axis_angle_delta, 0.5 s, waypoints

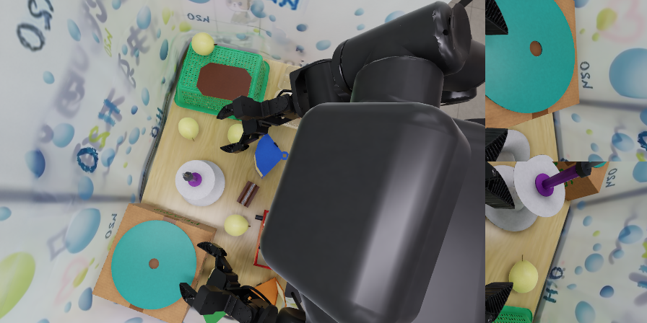R 273 -167 212, 71 28 -64, 38 -93 1, 89. L 262 221 215, 80 -13 -58, -16 -99 0, 105. Camera 156 19 973, 4 -15 -99, -97 -25 0

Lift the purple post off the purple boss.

right position: 3.4 13.2 2.6; rotation: -0.07 0.13 0.99 28.4; gripper: 4.0
